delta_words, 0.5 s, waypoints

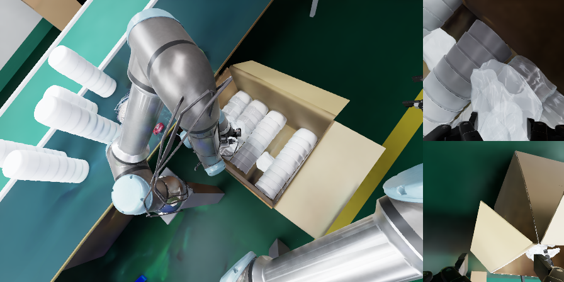R 442 701 318, -66 67 34, -47 -1 -88, 87. L -190 919 284, 0 100 0, -100 0 -3, 61. Camera 698, -29 92 27, 95 31 0

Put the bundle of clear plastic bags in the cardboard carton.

R down 1 tipaway 0 L left 1 down 22 tipaway 0 close 38
